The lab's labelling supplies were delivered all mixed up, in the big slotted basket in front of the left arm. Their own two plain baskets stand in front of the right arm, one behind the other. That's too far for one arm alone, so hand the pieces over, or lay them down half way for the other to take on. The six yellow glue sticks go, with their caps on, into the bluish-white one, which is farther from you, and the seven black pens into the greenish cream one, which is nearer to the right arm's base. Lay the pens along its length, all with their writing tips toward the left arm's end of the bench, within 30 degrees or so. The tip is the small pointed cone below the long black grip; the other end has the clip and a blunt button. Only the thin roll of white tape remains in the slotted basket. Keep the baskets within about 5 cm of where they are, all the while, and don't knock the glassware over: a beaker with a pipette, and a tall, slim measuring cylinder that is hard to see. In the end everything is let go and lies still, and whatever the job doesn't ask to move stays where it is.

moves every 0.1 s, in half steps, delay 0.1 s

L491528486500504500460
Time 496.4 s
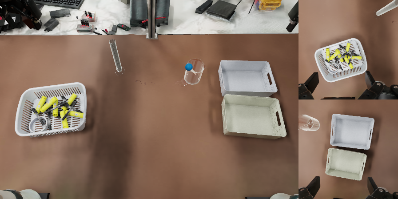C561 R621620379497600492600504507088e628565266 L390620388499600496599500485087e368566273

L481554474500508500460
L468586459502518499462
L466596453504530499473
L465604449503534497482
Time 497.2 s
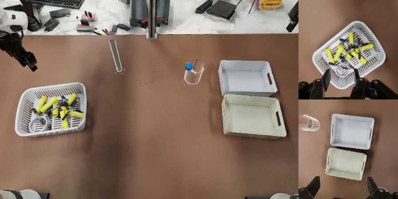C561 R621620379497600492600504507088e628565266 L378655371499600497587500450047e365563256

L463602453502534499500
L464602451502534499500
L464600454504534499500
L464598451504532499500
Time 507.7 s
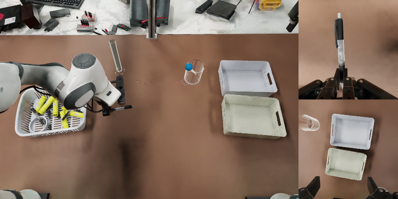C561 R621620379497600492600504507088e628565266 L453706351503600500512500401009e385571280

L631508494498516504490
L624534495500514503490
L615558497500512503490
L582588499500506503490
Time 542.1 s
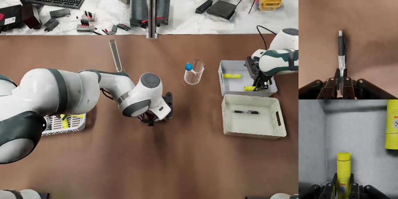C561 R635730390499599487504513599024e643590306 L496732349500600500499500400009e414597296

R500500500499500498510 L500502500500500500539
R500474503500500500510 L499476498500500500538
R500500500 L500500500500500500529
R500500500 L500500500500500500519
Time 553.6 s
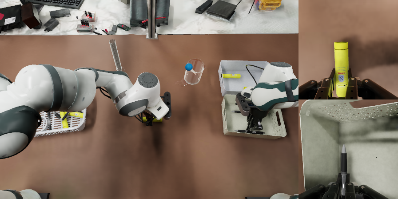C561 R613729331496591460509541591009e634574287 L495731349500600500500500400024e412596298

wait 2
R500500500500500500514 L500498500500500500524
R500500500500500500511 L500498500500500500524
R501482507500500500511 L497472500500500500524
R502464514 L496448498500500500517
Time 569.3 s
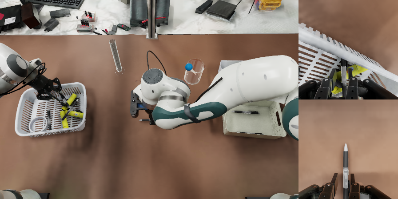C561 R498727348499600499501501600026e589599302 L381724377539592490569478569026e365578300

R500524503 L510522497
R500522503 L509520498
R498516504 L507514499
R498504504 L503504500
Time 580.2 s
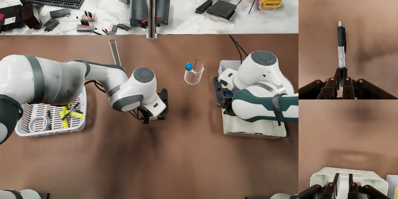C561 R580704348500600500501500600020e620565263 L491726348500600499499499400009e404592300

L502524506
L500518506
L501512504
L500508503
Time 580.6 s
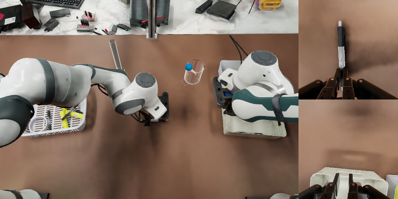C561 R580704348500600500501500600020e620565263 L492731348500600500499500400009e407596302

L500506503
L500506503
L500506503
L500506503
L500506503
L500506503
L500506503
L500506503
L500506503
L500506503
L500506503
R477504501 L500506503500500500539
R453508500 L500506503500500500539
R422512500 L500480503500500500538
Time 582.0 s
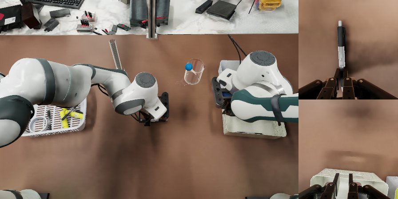C561 R577704348500600500501500600020e620565265 L492732349500600500499500400014e407595302

R412514504 L501448502500500500529
R404514504 L478412495498492501519
R406516506 L461398491498484501510
R404514504 L424412488500460500500
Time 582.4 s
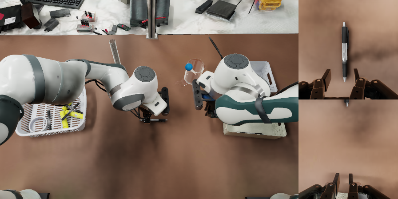C561 R558707347499600500501500600020e617569275 L490720349500600500504500400047e403590298

R404514504 L401434481499438498500
R406516506 L380470478499432498500
R407516507 L378486482500430500500
R406516506 L380498481500430500500
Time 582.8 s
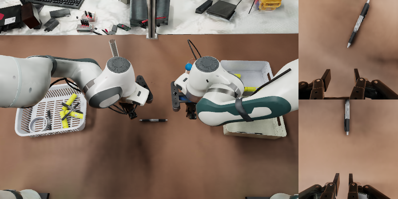C561 R537710347499600500501500600020e612575286 L469708347500600500548500412048e391575287

R406516506 L381498482502432499500
R410514505 L377498484502432499500
R414516507 L378496482500430500500
R433512507 L381498482500430500500
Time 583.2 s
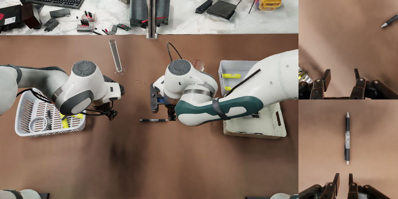C561 R516714347499600500501500600020e603584295 L442708344500600500587500450048e381568276

R448510507 L379498484502432499500
R477504506 L379498484502432499500
R497500505 L380498481500430500500
R505500503 L382496484500434500500
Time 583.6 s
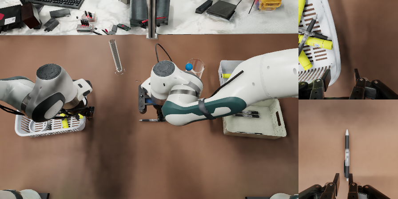C561 R507715348499600500501500600020e598589298 L416708342500600500600500503048e373564265

R504500502 L383498486500440500500
L406498488500464500500
L427498488500486500500
L468498493
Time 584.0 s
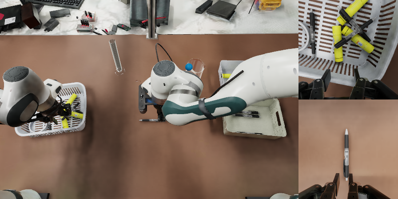C561 R507715348500600500501500600020e598589298 L394708339500600500593500538048e367563257

L489500496
L504500499
hold
hold
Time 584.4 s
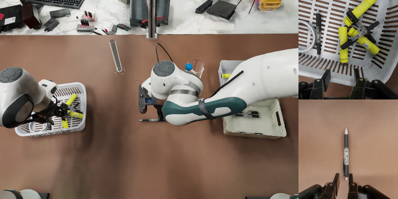C561 R508715348500600500501500600020e597589298 L392708339500600500592500539048e366563255

hold
R476510502500498500507 L508504525500524500478
R453520503500498500507 L515510552499548498478
R447546502500500500505 L522514573496564498481
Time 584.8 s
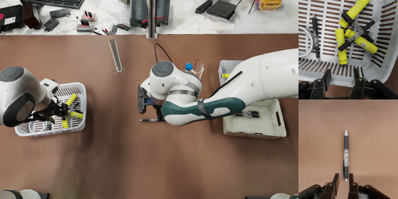C561 R505716348500600500500500600024e596591298 L393708342500600500597500526040e367563258

R461562507 L520516574496574501491
R482554507 L521510571496576501500
R491538505 L521510571496576501500
R498524501 L519526570497564500500
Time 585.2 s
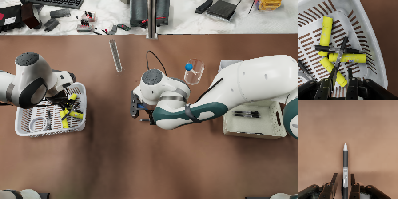C561 R499727349500600500501500600027e590599302 L397711357499600498595501470026e371566275

R498524501 L518540565497552500500
R497522503 L509550539498526501500
R497516503 L503550519
R496508501 L500538500
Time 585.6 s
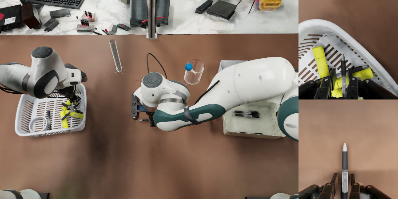C561 R499732349500600500501500600027e589601303 L400720368498600497583500444026e375572289

R496504501 L499530498
R497502503 L497520500
L498516501
L498508501
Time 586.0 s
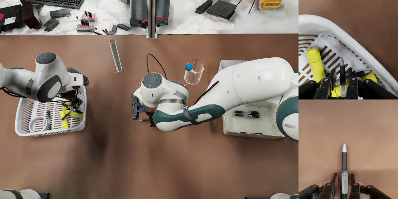C561 R499732349500600501501499600027e588602303 L400726368498600497583500444026e376575293

hold
hold
hold
hold
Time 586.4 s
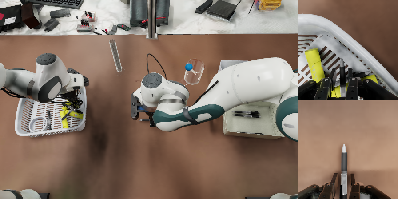C561 R498732349500600500501500600027e588602304 L400727368498600497583500444026e376575294

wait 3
R500500500498500501474 L500498500500500500473
R500500500498500501474 L500498500500500500473
R500500500500500500476 L502500499500500500476
R500500497500500500486 L500500497499500498486
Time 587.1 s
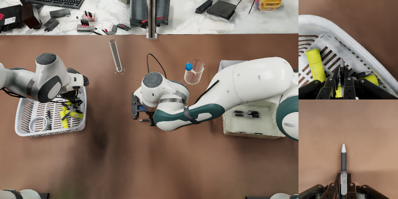C561 R498732349500600500501500600012e589602304 L400727368498600497583500444011e376575294

R499478498500500500491 L500480500499500498490
R501458502500500500491 L500458500500500500490
R504428499499500498491 L504426502500500500490
R503414495 L504412499
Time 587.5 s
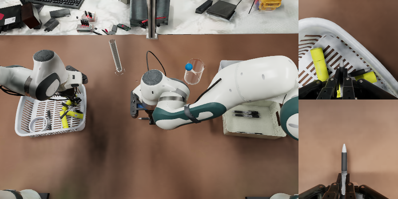C561 R498726349500600500501500600009e590599302 L400721369498600497583501444009e375573290

R505418496 L503414500
R505428496 L503424500
R505466496 L503464500
R503492497 L502492499
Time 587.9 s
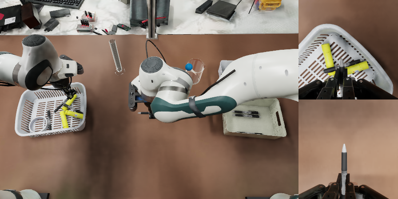C561 R498710349500600500501500600009e593592298 L400704369497600497583501444009e372568279

R502508499 L502508499
L503504503
hold
hold
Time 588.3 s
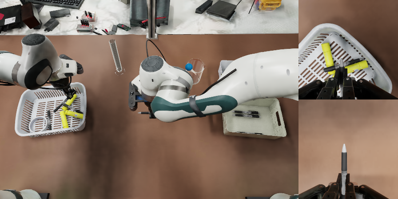C561 R498711349500600500501500600009e593592298 L400704368497600497583500444009e372568279

hold
hold
R536496496 L529502494502492499490
R570496493 L558502488502484499490
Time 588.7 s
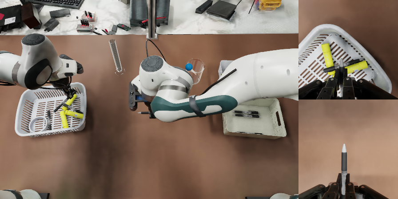C561 R499710349500600500501500600009e595591298 L401704369498600497583500445009e373568279

R609492490498502501491 L589504478500460500490
R622492487495504504491 L597504479500436500490
R628492484494504502491 L595504480501428502490
R626492485494502502491 L595504480501428502490
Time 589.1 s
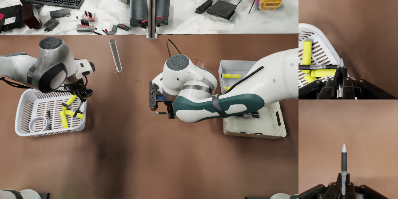C561 R522709347501600498503502600009e605581292 L420705364500600497598499478009e377569280

R622494484494502502491 L593504480501428502490
R623492485494504502491 L594506481501426502490
R626492485 L593506480501428502490
R623492485497502503491 L595504480501428502490
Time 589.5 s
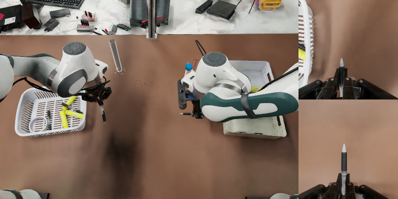C561 R549707345500600494505506600009e616571280 L440706360501600498594499534009e383571282

R623492485495504504491 L594504481501428502490
R623492488494504502491 L592504483500428503490
R624492490496504501491 L591504481501428504490
R622492487496502501491 L592504483501428504490
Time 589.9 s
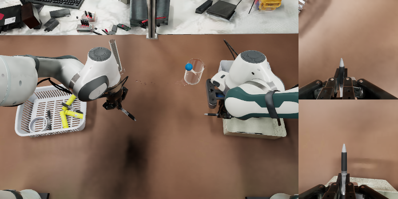C561 R577706343499600490508510599009e620566267 L461707355502600499561500579009e391574285

R625500487496502501491 L591514481501428504490
R625506487494504502491 L588526484501428504490
R606544484 L578556487501446502490
R590574482 L571576488501464502490
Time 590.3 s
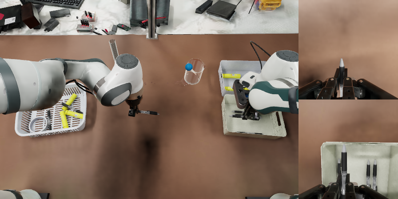C561 R603707339499599487510514599009e622564261 L480711350500600500512500599009e402581287

R550592484 L541584497501482502490
R524586491 L523576502
R503558497 L507548505
R502540499 L501532504
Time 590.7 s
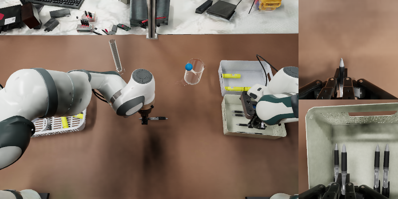C561 R613724336498599486510514599009e628567272 L489728348500600499501501600009e412591291

R503524500 L500518503
R500520500 L500514503
R498510501 L500508503
hold
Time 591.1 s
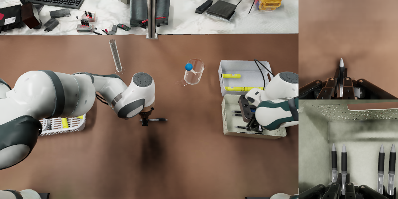C561 R613729335498599486510514599009e630569278 L489732348500600499501501600009e414593293

hold
hold
hold
hold
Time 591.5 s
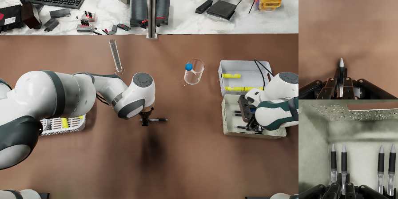C561 R613729336498599487510513599009e630569278 L489732348500600500501500600009e414594293

hold
hold
R500500500500502500514 L500500500500500500538
R500500500500502500511 L500498500500500500538
